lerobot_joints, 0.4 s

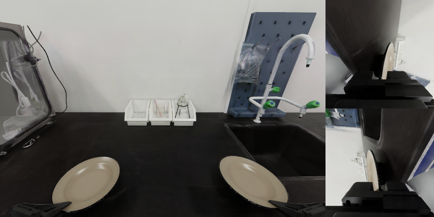R joints -33 83 23 25 -41 68, 325 -347 58, 88 21 -43, -44 -4 -90, 5. L joints 25 81 19 29 35 -72, 328 311 52, 87 -24 -44, 43 -8 90, 5. Camera 91 14 512, 90 -1 -44, -1 -100 1
{"right_j1.pos": -33.1, "right_j2.pos": 83.3, "right_j3.pos": 22.7, "right_j4.pos": 25.2, "right_j5.pos": -40.8, "right_j6.pos": 68.5, "right_grip.pos": 7, "left_j1.pos": 24.8, "left_j2.pos": 81.1, "left_j3.pos": 19.5, "left_j4.pos": 29.3, "left_j5.pos": 35.3, "left_j6.pos": -71.7, "left_grip.pos": 7}

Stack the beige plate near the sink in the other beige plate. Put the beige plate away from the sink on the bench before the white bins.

{"right_j1.pos": -33.5, "right_j2.pos": 76.1, "right_j3.pos": 26.1, "right_j4.pos": 20.3, "right_j5.pos": -42.4, "right_j6.pos": 70.2, "right_grip.pos": 0, "left_j1.pos": 25.2, "left_j2.pos": 74.8, "left_j3.pos": 22.8, "left_j4.pos": 24.4, "left_j5.pos": 37.1, "left_j6.pos": -73.2, "left_grip.pos": 0}
